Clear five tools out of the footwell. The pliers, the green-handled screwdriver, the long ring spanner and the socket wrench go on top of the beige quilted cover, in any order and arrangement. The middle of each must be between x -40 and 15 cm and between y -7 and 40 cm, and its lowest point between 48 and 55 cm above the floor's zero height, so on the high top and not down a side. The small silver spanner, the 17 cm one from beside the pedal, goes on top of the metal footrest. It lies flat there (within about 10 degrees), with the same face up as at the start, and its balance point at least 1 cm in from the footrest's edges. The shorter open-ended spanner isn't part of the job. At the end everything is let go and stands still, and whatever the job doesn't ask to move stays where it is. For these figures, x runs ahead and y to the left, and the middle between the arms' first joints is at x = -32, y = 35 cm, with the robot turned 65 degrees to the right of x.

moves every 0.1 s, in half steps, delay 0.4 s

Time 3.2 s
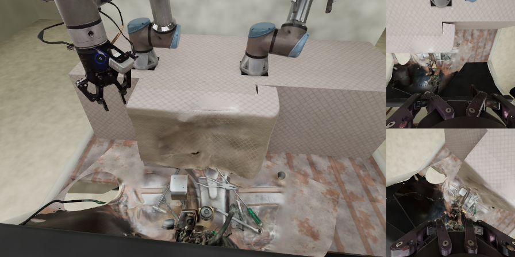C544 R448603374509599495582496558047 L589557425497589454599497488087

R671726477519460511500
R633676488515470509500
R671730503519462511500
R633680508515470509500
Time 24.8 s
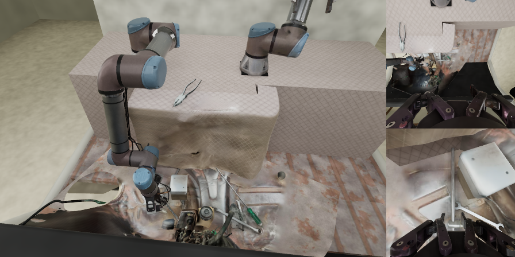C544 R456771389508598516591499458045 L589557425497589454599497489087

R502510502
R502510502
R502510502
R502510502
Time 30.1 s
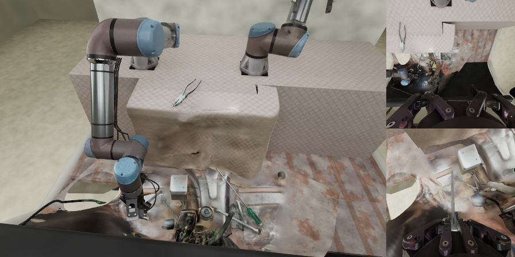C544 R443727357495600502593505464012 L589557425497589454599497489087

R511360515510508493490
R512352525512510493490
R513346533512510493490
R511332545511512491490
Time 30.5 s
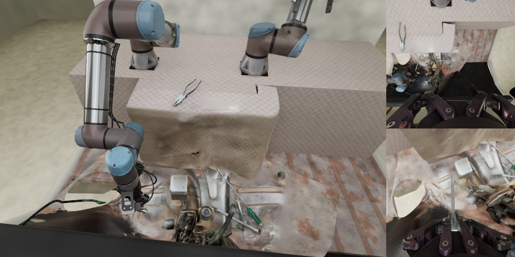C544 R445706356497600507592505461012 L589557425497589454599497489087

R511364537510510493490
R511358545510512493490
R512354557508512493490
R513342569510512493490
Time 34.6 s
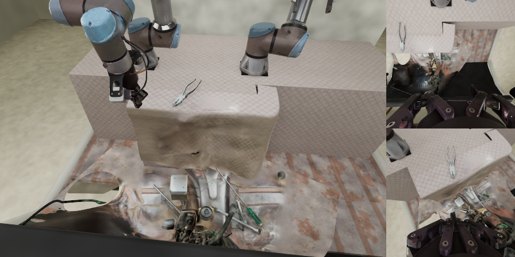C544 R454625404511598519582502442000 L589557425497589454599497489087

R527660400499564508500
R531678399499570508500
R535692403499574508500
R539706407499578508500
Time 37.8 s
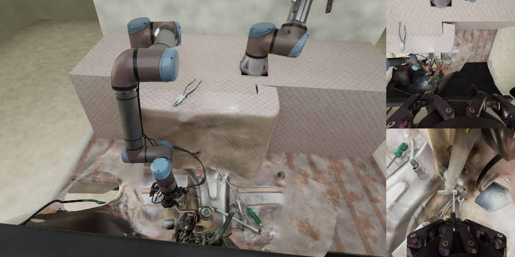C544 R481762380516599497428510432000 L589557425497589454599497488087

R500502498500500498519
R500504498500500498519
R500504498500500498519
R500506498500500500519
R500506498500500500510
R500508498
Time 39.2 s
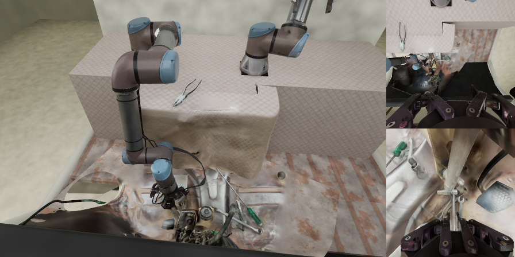C544 R482764380517599497428510432019 L589557425497589454599497488087

R500508500
R500508500
R500508500
R500508500
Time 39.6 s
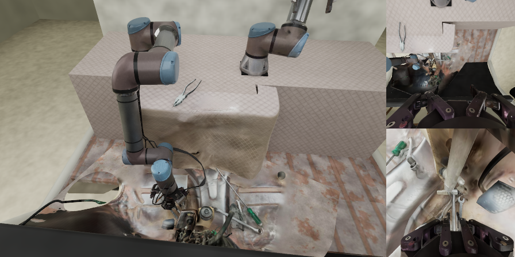C544 R482765379517598497428511432019 L589557425497589454599497488087

R500508500
R500508500
R500508500
R500508500
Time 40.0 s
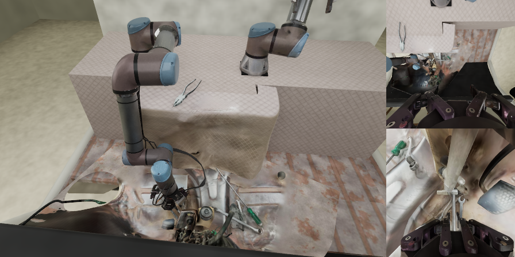C544 R482766379518598498428511432019 L589557425497589454599497488087

R500508500
R500508500
R500508500
R500508500
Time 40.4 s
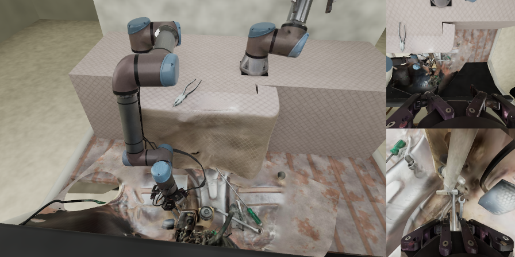C544 R482766379518598498428511432019 L589557425497589454599497488087

R502508500
R502508500
R502508500502500498500
R502508500
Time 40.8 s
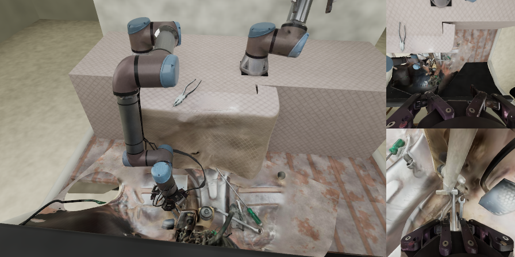C544 R482767379518598498428511432019 L589557425497589454599497488087

R502508500
R500508500
R500508500
R500508500
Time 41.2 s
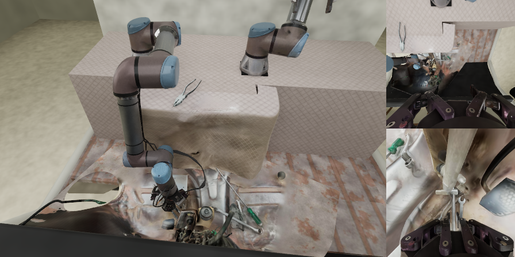C544 R482768379518598498428511432019 L589557425497589454599497488087

R500508500
R500508500
R500508500
R500508500
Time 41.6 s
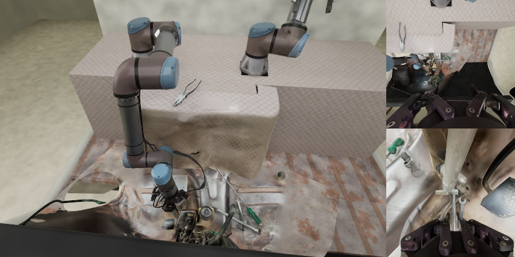C544 R483769379518598498428512432019 L589557425497589454599497488087

R500508500
R500508500
R500508500
R500508500
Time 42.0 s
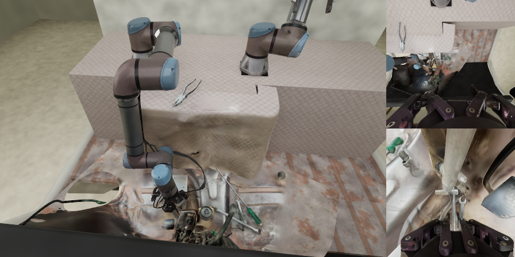C544 R483770379518598498428512432019 L589557425497589454599497488087

R500508500502500498500
R500508500
R500508500
R500508498
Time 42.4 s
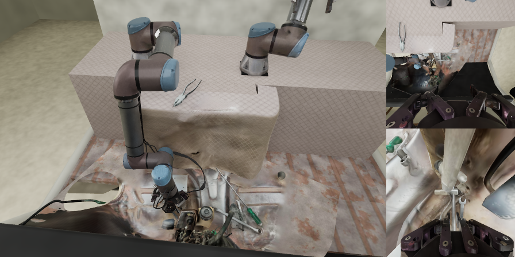C544 R483771379518598498428512432019 L589557425497589454599497488087

R500508498
R500508500
R500508500
R500508500
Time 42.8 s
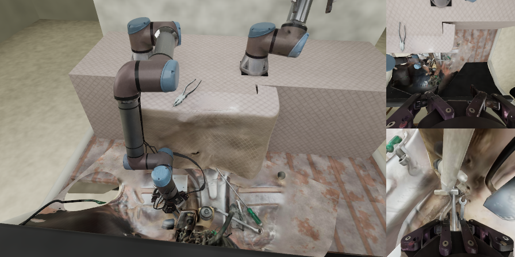C544 R483772379519598499428513432019 L589557425497589454599497488087

R500508500
R500506500
R500506500
R502506500
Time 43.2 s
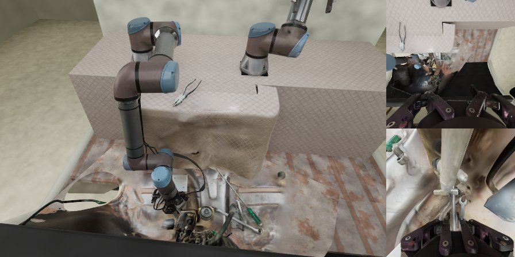C544 R483773379519598499428513432019 L589557425497589454599497488087

R502506500
R502506500
R502506502
R502506502
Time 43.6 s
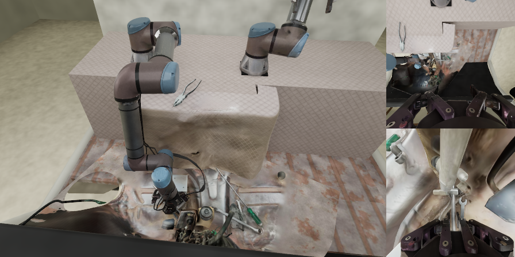C544 R483774379519598499428513432019 L589557425497589454599497488087

R502504502
hold
hold
hold
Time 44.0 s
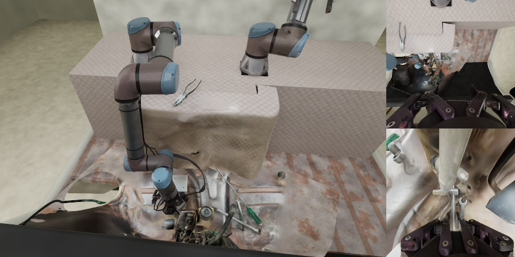C544 R483775379519598499428513432019 L589557425497589454599497488087

hold
R500500500502500500481
R500500500502500500481
R498500500502500500481
hold
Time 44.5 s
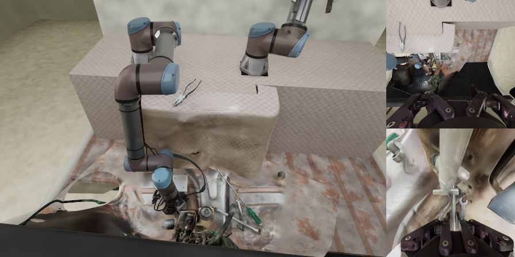C544 R483775379519598499428513432019 L589557425497589454599497489087

R500500502500500500488
R498496502500500500488
R498496502500500500488
R500496500
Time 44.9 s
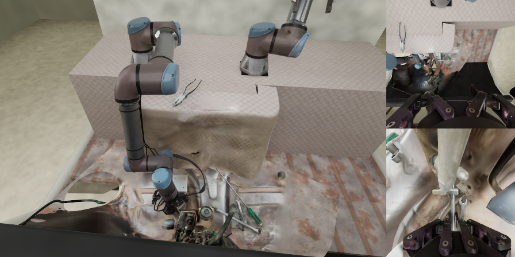C544 R483775379519598500428514432012 L589557425497589454599497489087

R500494500
R500496500
R500496500
R500496498
R500496498
R500496498
R500496498
R500496498
R500496498
R500496498
R500496498
R500494498
R500492496502498502490
R500492496
R498492496
R498492494
R497492492500500502490
R495490492
R495490492
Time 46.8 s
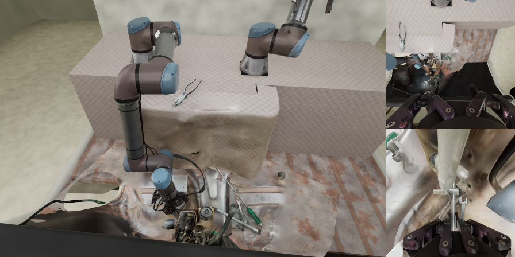C544 R483775379519598501428514432012 L589557425497589454599497489087

R495490490
R493492490500504502490
R493492490
R491492491
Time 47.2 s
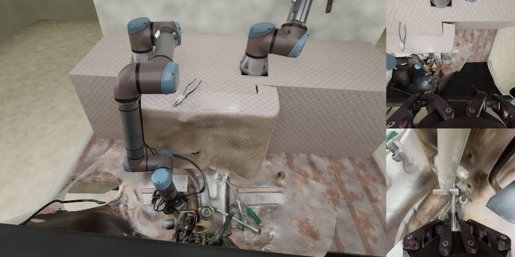C544 R483775379518598502428514432012 L589557425497589454599497489087

R491492491498504500490
R491492491498506500490
R491492491498506500490
R491492491498508500490
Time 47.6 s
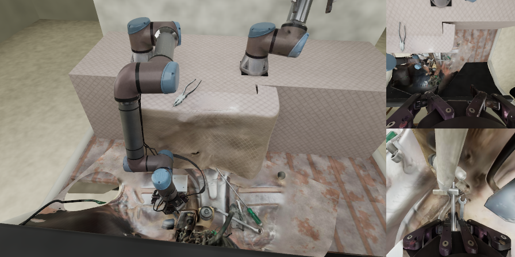C544 R482774379518598502427514433012 L589557425497589454599497489087

R491492493498506500490
R491494491498508500490
R491494491498508500490
R491494491498508500490
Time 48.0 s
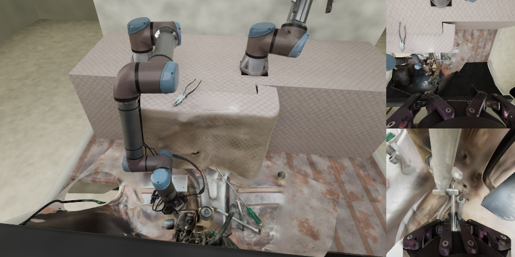C544 R481774378517598501426514434012 L589557425497589454599497489087

R491494493498508500490
R491494493498508500490
R491494493496508500490
R489492493496510500490
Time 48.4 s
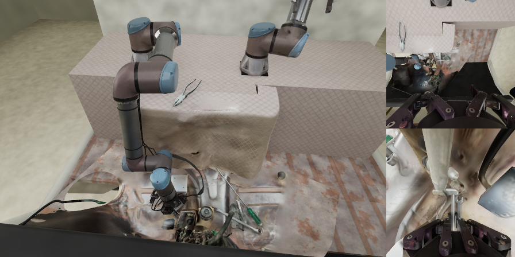C544 R481774378517598501424514436012 L589557425497589454599497489087

R491492493496508500490
R491492493496508500490
R491492493496508500490
R489494493496510502490
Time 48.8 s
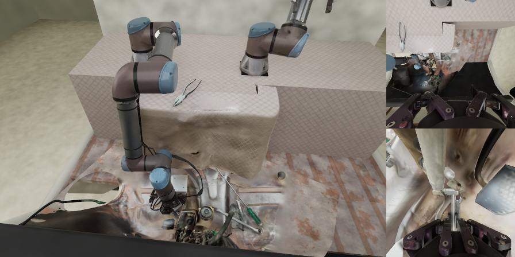C544 R480774378518598500422514439012 L589557425497589454599497489087

R489494493496510502490
R489494493496510502490
R489492493496510502490
R489492493496508500490
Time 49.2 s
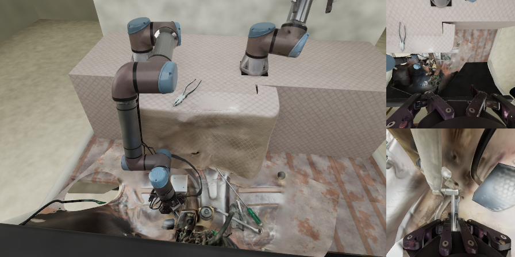C544 R479773378517598498420513441012 L589557425497589454599497489087

R489492493496508500490
R489492493496508500490
R489492493496508500490
R489492493496508502490
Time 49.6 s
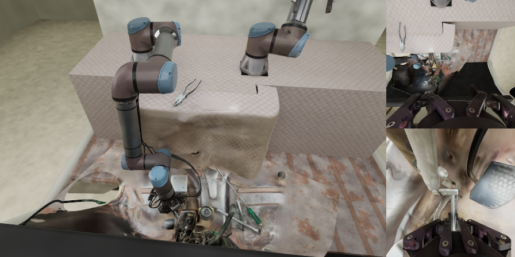C544 R478773377517599496418512444012 L589557425497589454599497489087

R487492493496508502490
R487492493496508502490
R487492493496508502490
R487494493496508502490
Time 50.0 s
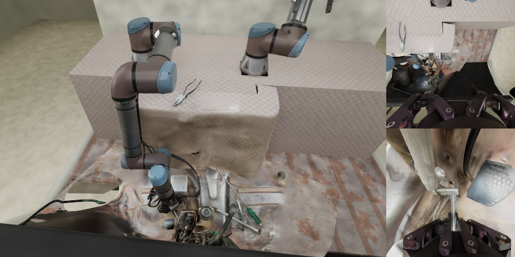C544 R477773377517598495416511447012 L589557425497589454599497489087

R487494493498508502490
R487494493498508502490
R500500500500500500490
hold
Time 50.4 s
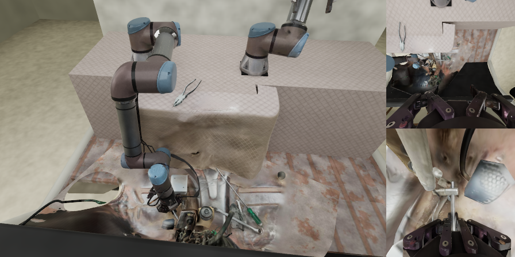C544 R477772377516599493414510449012 L589557425497589454599497489087

R502498502
hold
R500498500500502500490
R496498498
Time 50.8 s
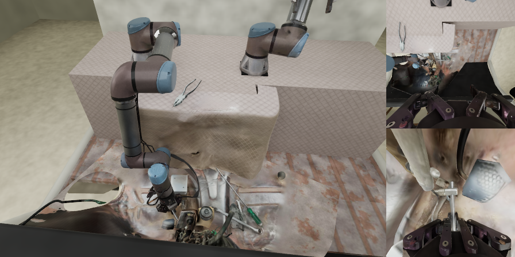C544 R476772377515599493413510451012 L589557425497589454599497489087

R494496496498506500490
R494496496498506500490
R500500500500500500490
hold
